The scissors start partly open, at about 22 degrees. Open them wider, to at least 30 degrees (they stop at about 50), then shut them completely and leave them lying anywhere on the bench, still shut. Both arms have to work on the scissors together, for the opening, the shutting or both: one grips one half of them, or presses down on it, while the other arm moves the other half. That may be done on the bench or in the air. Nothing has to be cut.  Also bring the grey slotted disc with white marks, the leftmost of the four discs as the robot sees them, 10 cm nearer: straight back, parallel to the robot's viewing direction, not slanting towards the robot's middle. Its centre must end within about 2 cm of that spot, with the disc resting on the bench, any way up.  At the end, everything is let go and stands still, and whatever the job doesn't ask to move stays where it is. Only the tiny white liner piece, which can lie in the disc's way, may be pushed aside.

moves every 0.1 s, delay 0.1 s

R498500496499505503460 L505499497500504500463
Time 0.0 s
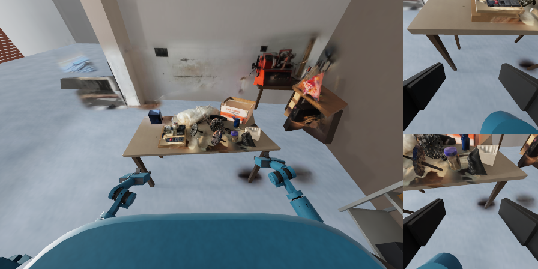C544 R602689389499567574600505497072e609651258 L400705370500569572600498502072e394654239 E500545

R496500492497511507460 L512498494501507499463
R494499492497511507463e492500500 L511498493501507499475
R493499492498511506479e494500500 L511498493501507499491
R495499491497512506492 L512497493501507499500
R494499492497511507500 L511498493501507499500
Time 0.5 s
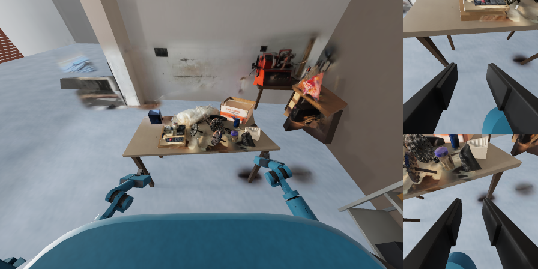C544 R601688385506571571597513479026e604651258 L405704367509569572599497490038e387653236 E500545

R494499493498511507500 L511497493501507499500
R494500492497512507500 L512497492501508499500
R494500492497510506500 L511497494501507499500
R494499492498510507500e492499502 L510498493501507500500
R494500491497512507500e494499503 L512497493501508499500
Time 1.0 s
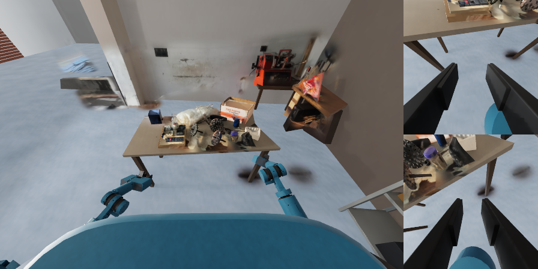C544 R598688381511575565589522459024e594651259 L410703363520567571597497476037e378651235 E500545

R494500492497511506500 L511498494501507499500
R494499492498511507500 L510498494501507499500
R494499491497512507500 L512497493501507499500
R493500492497511506500e499498506 L510497493501507500500
R493500493498511507500e504498506 L511497493501507499500
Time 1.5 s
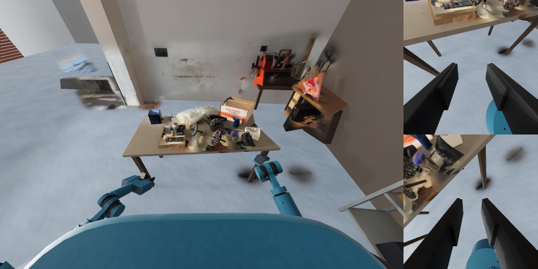C544 R596688376516580557575528440024e589651262 L416702359530566569593496463037e369648235 E500545

R496500491497511506500 L512497493501508499500
R495500492497510506500 L511497494501507499500
R494499493498511507500 L511497494501507499500
R494500491497513507500e501498507 L512497493501507499500
R493500492497511507500e508498507 L510497494501507499500
